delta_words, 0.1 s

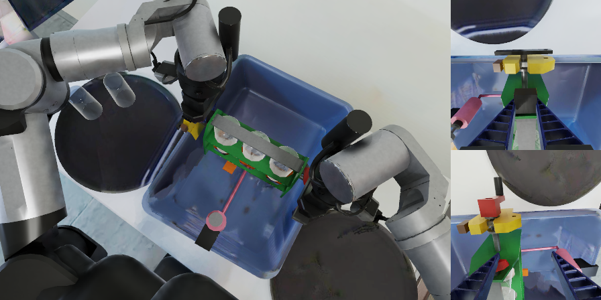R 173 712 96, -3 100 -6, -50 -6 -86, 79. L -44 715 291, -4 100 -4, 51 5 86, 30. Camera 935, 0 96 27, 100 0 0

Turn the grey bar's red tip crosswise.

R left 9 up 1 away 1 tipaway 0 close 1 L right 0 tipaway 0 close 30
